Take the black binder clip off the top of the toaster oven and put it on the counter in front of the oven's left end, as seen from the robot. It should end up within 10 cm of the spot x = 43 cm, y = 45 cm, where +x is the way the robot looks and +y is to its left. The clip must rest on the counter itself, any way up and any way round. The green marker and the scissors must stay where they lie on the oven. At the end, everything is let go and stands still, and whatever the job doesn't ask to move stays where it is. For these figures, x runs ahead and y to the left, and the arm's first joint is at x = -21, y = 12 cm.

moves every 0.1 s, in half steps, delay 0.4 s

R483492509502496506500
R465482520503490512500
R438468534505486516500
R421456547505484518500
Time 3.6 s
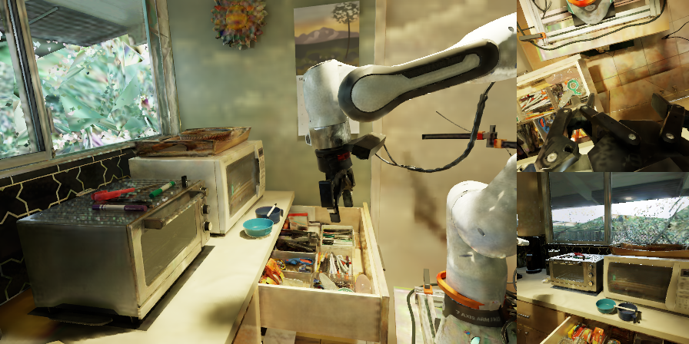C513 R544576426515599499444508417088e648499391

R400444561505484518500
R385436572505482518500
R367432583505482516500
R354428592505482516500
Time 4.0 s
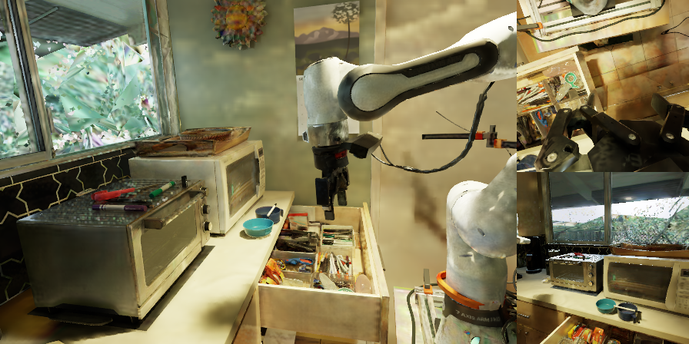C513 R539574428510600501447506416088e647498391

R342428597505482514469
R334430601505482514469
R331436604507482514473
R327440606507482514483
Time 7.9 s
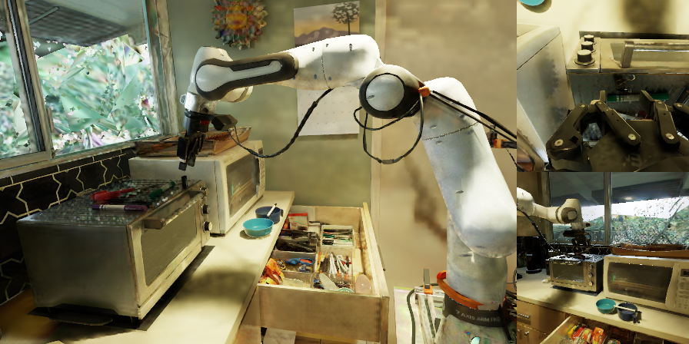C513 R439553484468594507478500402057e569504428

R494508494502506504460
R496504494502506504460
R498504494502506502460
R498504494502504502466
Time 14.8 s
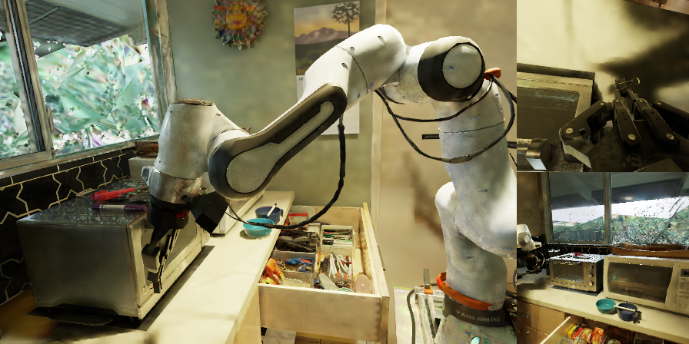C513 R441590390468595503490500400016e575497407

R474582498
R476570500
R478552499
R478540499
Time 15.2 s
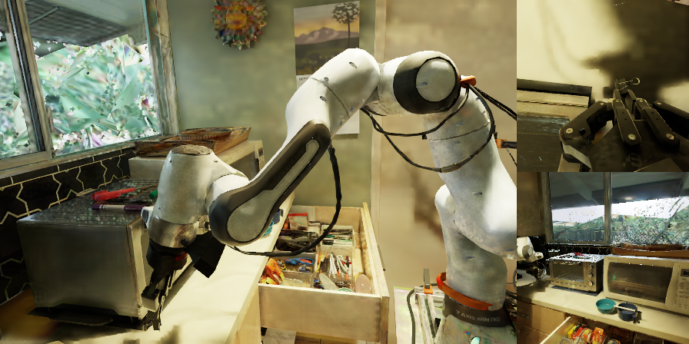C513 R438610390468595503490500400016e566503408

R480524501
R480514501
R480508501
R480504501
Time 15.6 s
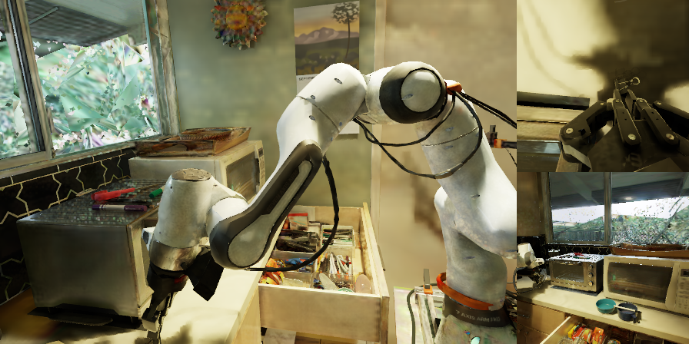C513 R437620389468595503490500400016e561506408

R480504501
R480506501
R482506501
R486506501
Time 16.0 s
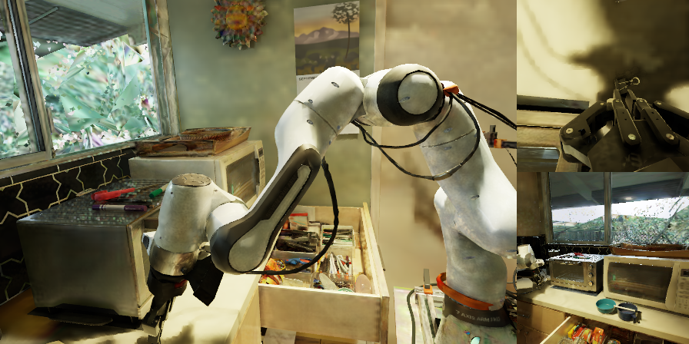C513 R437621389468595503490499400016e560507408

R490504501
R496500500
hold
hold
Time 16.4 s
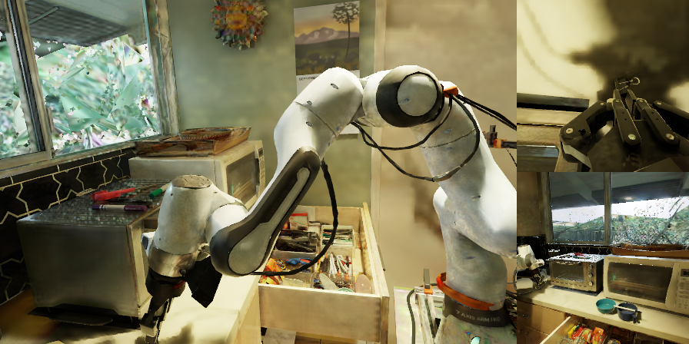C513 R435622389466594503490500401016e560508407

hold
R502500500500500498540
R502500500500500498540
R502500500500500498540
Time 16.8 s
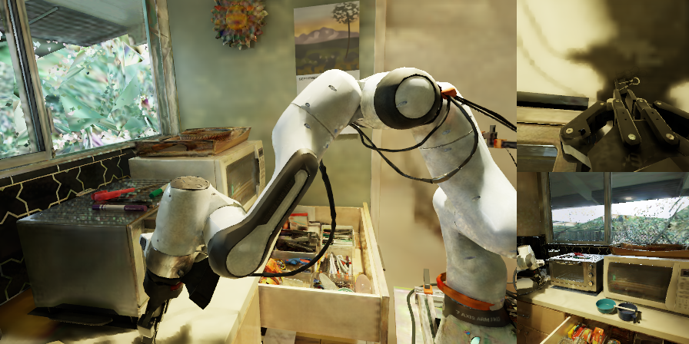C513 R434622389466594503490500401016e559508407

R502500500500500498531
R502500500500500500522
R502500500500500500512
hold
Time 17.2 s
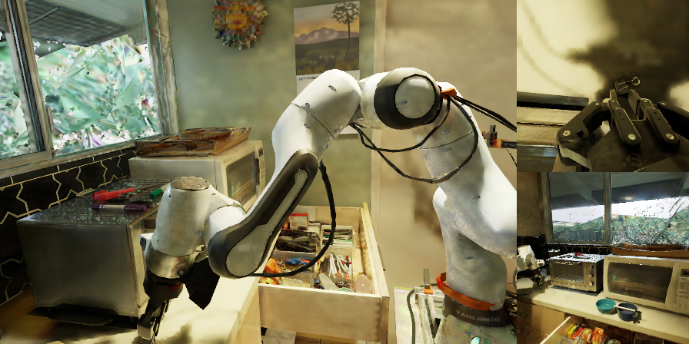C513 R434622389466594503490500401031e559508407

hold
hold
hold
hold
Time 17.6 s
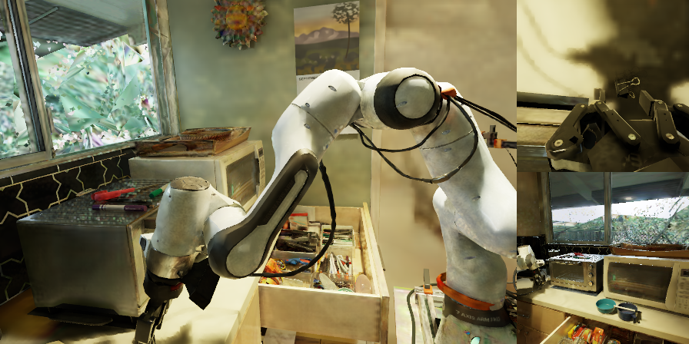C513 R434622389466594503490500401057e559508407

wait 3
R504478500500500500531
R504454500500500500531
R512424497500500498528
R524398492500500498518
R533394490500500498509
R543400487
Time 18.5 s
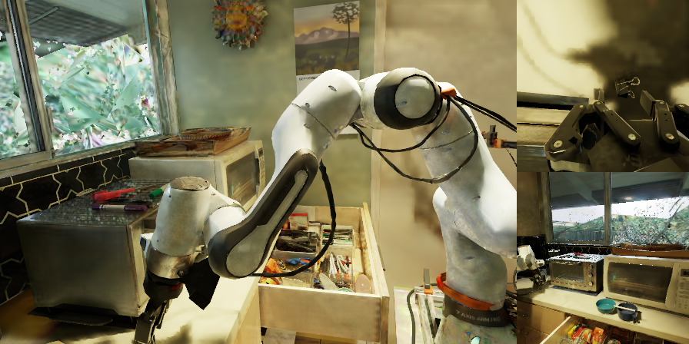C513 R434622389466594503490500401065e559508407

R544424491
R544448493
R538472497
R532488498
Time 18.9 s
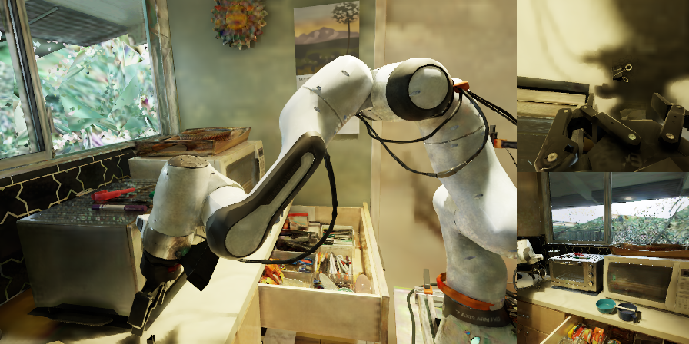C513 R435609388465593505490502401088e564504406

R526498498
R522500499
R520498499
R518496499
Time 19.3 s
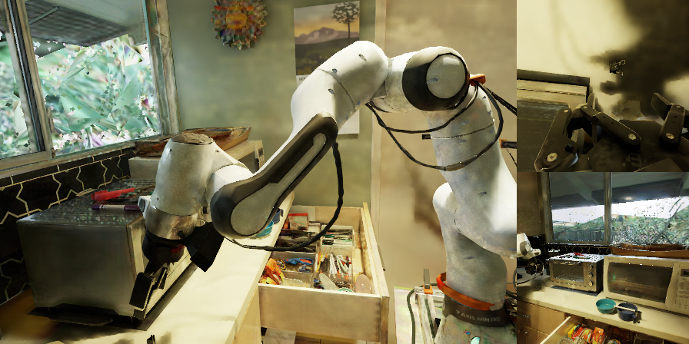C513 R437601387465593506489502401088e569501406

R516494499
R512494501
R508496501
R504500502
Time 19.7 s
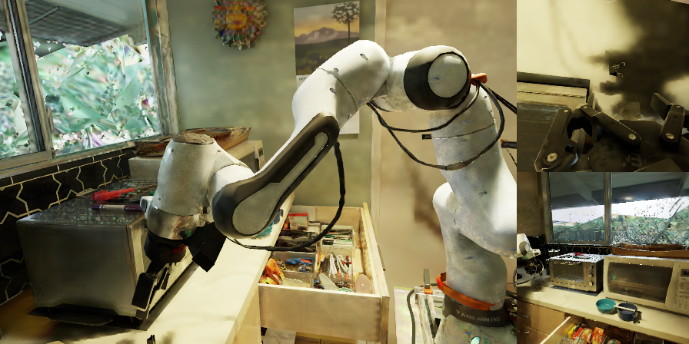C513 R439601387465594505489501401088e570500406

hold
hold
hold
R496500498
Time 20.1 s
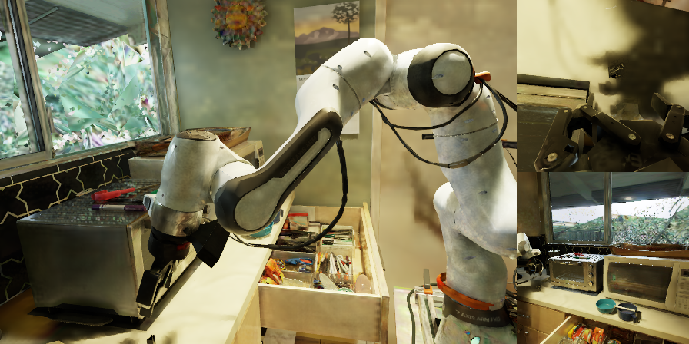C513 R440600387466594504490500401088e572499406

R496500498
R496500498
R496500498
R496500500
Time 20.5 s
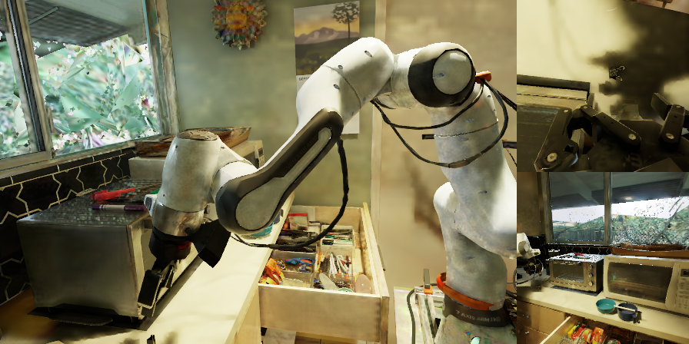C513 R441601387466594504490500401088e572499406

R496500500
R496500500
R496500500
R496500500
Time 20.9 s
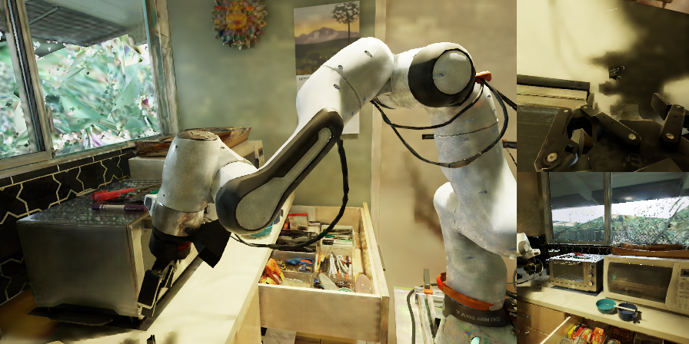C513 R441601387466594504490500401088e572499406

R496500500
R496500500
R496500500
R496500500
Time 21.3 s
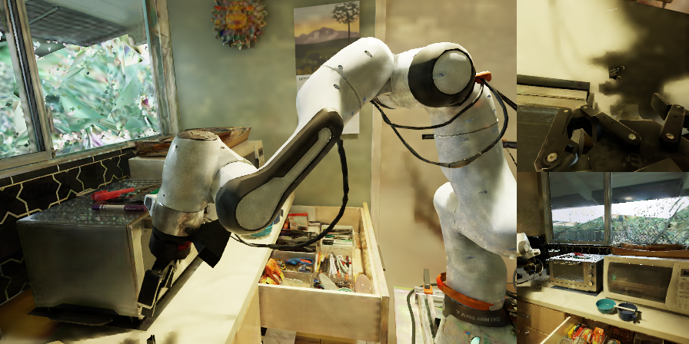C513 R441601387466594504490500401088e572499406

R496500498
R496500498
hold
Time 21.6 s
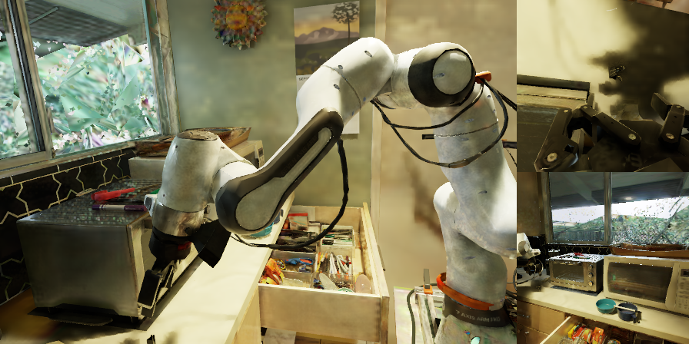C513 R441601387466594504490500401088e572499406

done
